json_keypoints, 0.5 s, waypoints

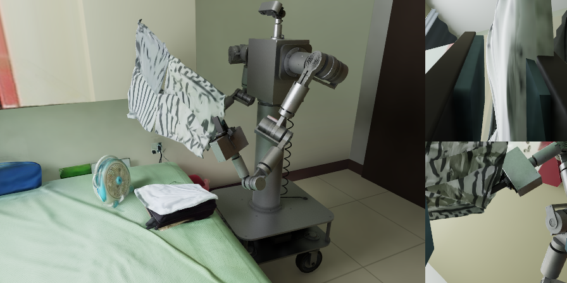R 290 -199 433, 38 92 5, -76 34 -55, 55. L 429 316 587, 34 -32 89, -86 -49 15, 12. Camera 855 1408 923, -33 -88 -34, -94 35 0
{"right": {"points": [244.6, -309.7, 427.1, 318.4, -211.4, 453.6, 261.5, -186.0, 412.4]}, "left": {"points": [388.6, 354.0, 481.2, 415.8, 308.2, 589.8, 442.9, 323.6, 585.0]}}

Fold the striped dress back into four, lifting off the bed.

{"right": {"points": [244.8, -309.6, 427.1, 318.6, -211.4, 453.7, 261.7, -185.9, 412.5]}, "left": {"points": [388.1, 353.3, 478.0, 421.9, 309.0, 584.8, 439.5, 317.8, 580.9]}}
